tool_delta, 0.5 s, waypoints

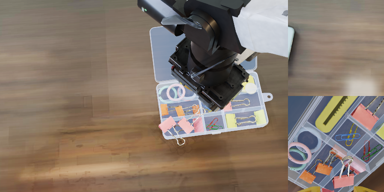R 61 622 254, -2 100 2, 71 2 -70, 22. L -355 386 233, -3 88 48, 100 -1 7, 94. Camera 707, -4 93 37, 100 4 0

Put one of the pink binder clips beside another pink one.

R495511552494501511499 L500500500500500500501
